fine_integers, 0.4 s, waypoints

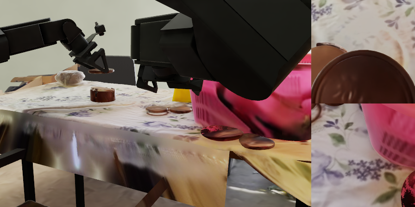R 390 -204 113, 75 13 -65, 17 -98 0, 100. L 573 172 124, 60 -27 -75, -40 -92 1, 81. Camera -320 -555 250, 85 49 -21, 50 -87 0
38984,-20370,11348,-27770,-2460,-12901,9957,57347,17235,12374,27462,-5620,10362,8132

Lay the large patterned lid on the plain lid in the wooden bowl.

38998,-20361,11356,-27760,-2465,-12916,9996,59807,21018,9937,27689,-5561,10186,4002
